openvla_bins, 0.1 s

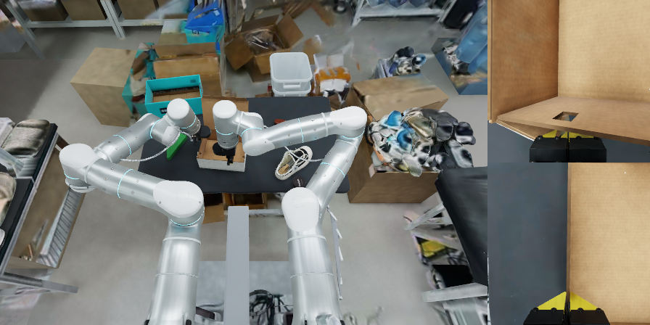R -67 -1 1388, 1 52 85, 11 -85 52, 3. L -260 -144 1511, 6 22 98, -9 97 -21, 0. Camera 1266, -2 -53 -85

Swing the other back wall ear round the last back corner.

128 128 128 128 128 128 0 130 129 127 128 128 128 0
